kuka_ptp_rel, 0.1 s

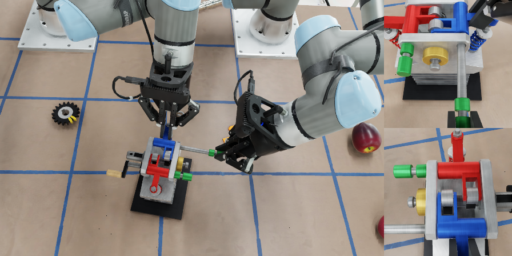R joints 121 -74 102 -139 -106 38, 530 5 191, 41 -8 -91, -19 -98 0, 12. L joints -87 -108 -96 -73 58 105, 578 128 186, -9 -55 -83, -99 17 -1, 16. Camera 866 18 799, -50 6 -87, 2 100 6

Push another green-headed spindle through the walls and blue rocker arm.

R: GRIP(0.0)
L: PTP_REL {A1 -0.01, A2 -0.04, A3 0.06, A4 0.00, A5 0.00, A6 -0.02}
L: GRIP(4.2)
